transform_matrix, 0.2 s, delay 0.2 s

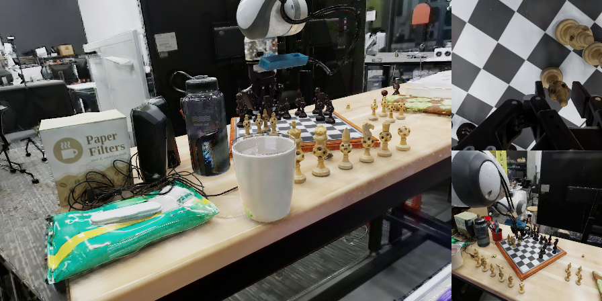R 612 60 64, 0 0 -100, 0 100 0, 36. Camera -72 584 266, 83 -46 -33, -51 -85 -9
matrix: -1.000 -0.004 -0.002 0.612 -0.004 1.000 -0.001 0.060 0.002 -0.001 -1.000 0.064; gripper: 0.036

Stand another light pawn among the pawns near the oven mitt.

matrix: -1.000 -0.004 -0.003 0.611 -0.004 1.000 -0.001 0.060 0.003 -0.001 -1.000 0.064; gripper: 0.000
